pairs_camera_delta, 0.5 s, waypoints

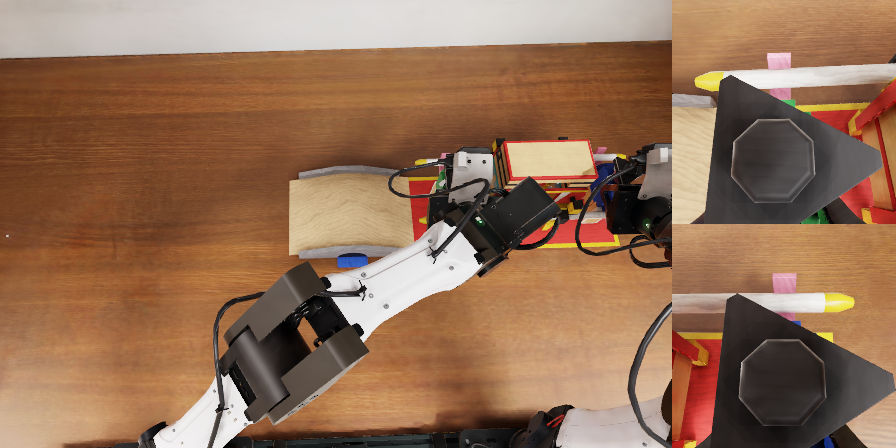R 449 -52 765, -2 -41 91, 100 -2 1, 30. L 184 -44 760, 0 -40 92, 100 1 0, 30. Camera 793, 0 -36 -93

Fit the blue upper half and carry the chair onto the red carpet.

R: position x=+0 y=-5 z=-11 rotation rx=+0.4 ry=+0.2 rz=+0.0 grip=+48 | L: position x=+1 y=-3 z=-13 rotation rx=+0.1 ry=+0.2 rz=+0.1 grip=+36
